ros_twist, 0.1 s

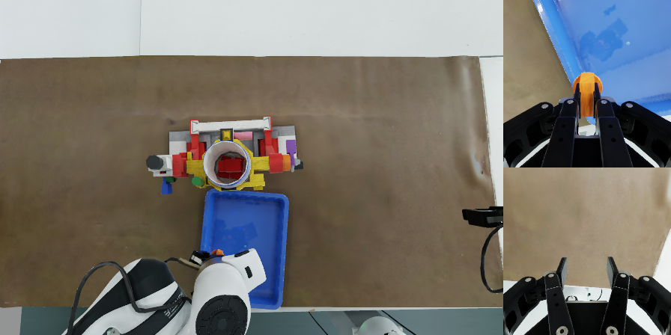R 429 -455 305, 0 0 -100, 9 -100 0, 54. L 310 93 143, 3 15 -99, -42 -90 -15, 14. Camera 459 2 858, 12 0 -99, -1 -100 0

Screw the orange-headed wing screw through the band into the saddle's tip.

right_twist: {linear: {x: 0.000, y: 0.000, z: 0.000}, angular: {x: 0.00, y: 0.00, z: 0.00}}
right_gripper: {position: 0.054}
left_twist: {linear: {x: 0.102, y: 0.065, z: 0.000}, angular: {x: 0.79, y: -0.93, z: -0.46}}
left_gripper: {position: 0.000}
